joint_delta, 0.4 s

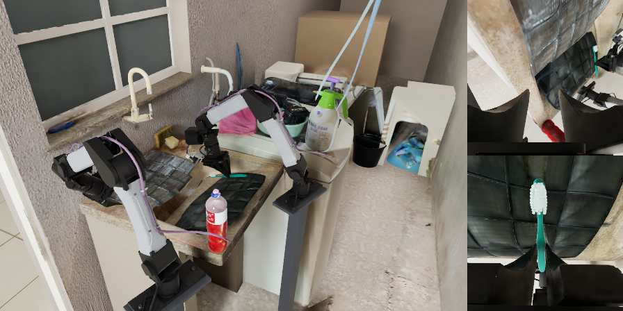R joints 25 122 88 -69 0 2, 278 -182 32, -20 -9 -97, 38 -92 1, 11. L joints 8 109 77 -46 43 -9, 366 240 95, 25 -65 -71, 10 -72 69, 43. Camera -551 606 795, 61 -61 -51, -71 -71 0

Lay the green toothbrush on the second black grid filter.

R573472470503472621493 L500500500500500500501
